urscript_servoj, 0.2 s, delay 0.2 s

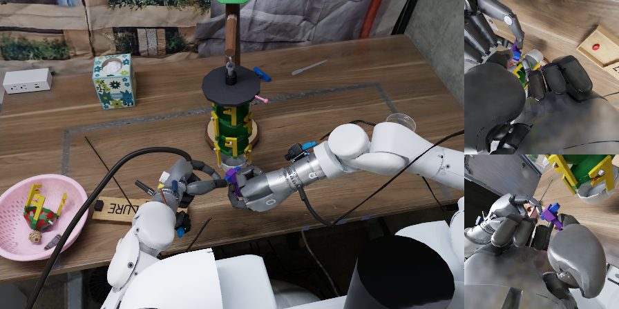R joints -33 -59 -44 -142 -140 39 -31, 369 61 170, 79 54 -31, 57 -82 2, 10, tips -71 -144 230, -70 -164 231, -35 -137 137, -14 -139 133, 0 -145 126. L joints 92 38 -1 -158 5 47 -10, 360 96 201, 5 -77 -63, 81 41 -43, 20, tips -78 143 214, -76 172 214, -43 145 119, -22 148 117, -5 154 112. Camera -173 166 968, 61 -11 -78, -17 -99 0
servoj([-0.5715, -1.0266, -0.7669, -2.4833, -2.4357, 0.6722, -0.5329]) # right
rq_move(227) # right
set_thumb([-0.071, -0.144, 0.230]) # right
set_index([-0.070, -0.164, 0.231]) # right
set_middle([-0.035, -0.137, 0.137]) # right
set_ring([-0.014, -0.139, 0.133]) # right
set_little([0.000, -0.145, 0.126]) # right
servoj([1.6127, 0.6666, -0.0119, -2.7581, 0.0860, 0.8118, -0.1799]) # left
rq_move(202) # left
set_thumb([-0.078, 0.143, 0.214]) # left
set_index([-0.076, 0.172, 0.214]) # left
set_middle([-0.043, 0.145, 0.119]) # left
set_ring([-0.022, 0.148, 0.117]) # left
set_little([-0.005, 0.154, 0.112]) # left

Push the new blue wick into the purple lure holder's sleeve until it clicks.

rq_move(255) # right
set_index([-0.070, -0.164, 0.230]) # right
servoj([1.6562, 0.6547, -0.0816, -2.7674, 0.0675, 0.7862, -0.2096]) # left
rq_move(195) # left
set_thumb([-0.078, 0.144, 0.214]) # left
set_index([-0.076, 0.171, 0.213]) # left
set_ring([-0.022, 0.148, 0.118]) # left
